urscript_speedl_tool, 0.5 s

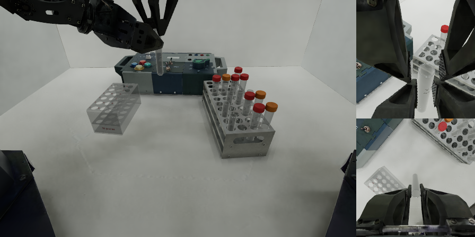R -46 72 401, 0 100 -1, 64 -1 -77, 24. L -51 99 397, 70 42 58, 63 2 -78, 14. Camera 313, -1 60 80, 100 2 0

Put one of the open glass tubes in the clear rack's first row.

speedl(in_tool([0.061, 0.028, -0.018, 0.03, -0.02, 0.11]), a=5) # right
rq_move(162) # right
speedl(in_tool([-0.028, -0.035, -0.024, 0.01, -0.02, 0.00]), a=5) # left
rq_move(255) # left
